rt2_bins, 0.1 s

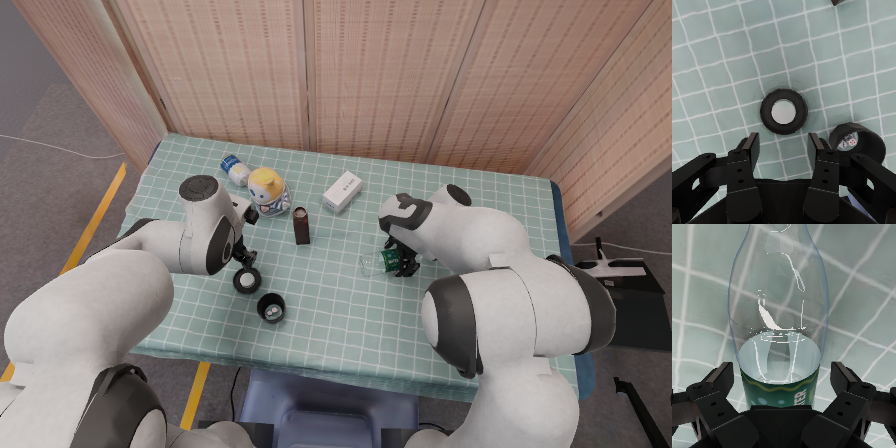R 503 -169 36, -10 32 -94, -96 -27 1, 85. L 435 251 158, 0 0 -100, -37 -93 0, 44. Camera 63 7 1041, 48 -1 -88, 3 -100 2

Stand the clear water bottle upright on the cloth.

0 128 129 128 128 128 128 0 128 128 131 128 128 128 122
